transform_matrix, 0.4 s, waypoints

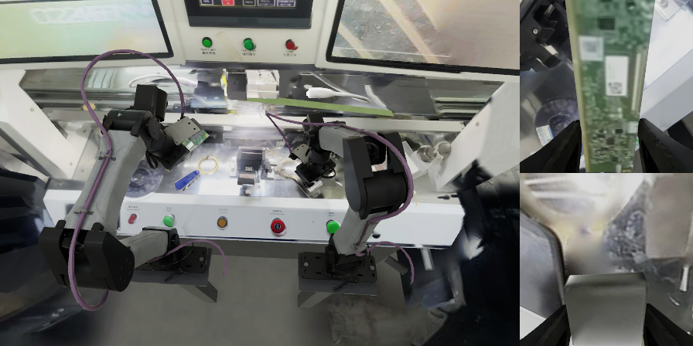R 264 -167 28, 0 0 -100, 63 -78 0, 47. L 237 216 195, 35 -6 -94, -65 -73 -20, 38. Camera -178 -31 857, 48 3 -87, 5 -100 -1
right matrix: 0.780 0.625 0.000 0.264 0.625 -0.780 0.005 -0.167 0.003 -0.004 -1.000 0.028; gripper: 0.047
left matrix: 0.671 -0.655 0.347 0.237 -0.681 -0.730 -0.059 0.216 0.292 -0.197 -0.936 0.195; gripper: 0.038

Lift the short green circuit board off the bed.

right matrix: 0.783 0.621 -0.008 0.260 0.621 -0.783 0.000 -0.167 -0.006 -0.005 -1.000 0.014; gripper: 0.036
left matrix: 0.639 -0.667 0.384 0.242 -0.697 -0.713 -0.080 0.215 0.327 -0.216 -0.920 0.201; gripper: 0.028
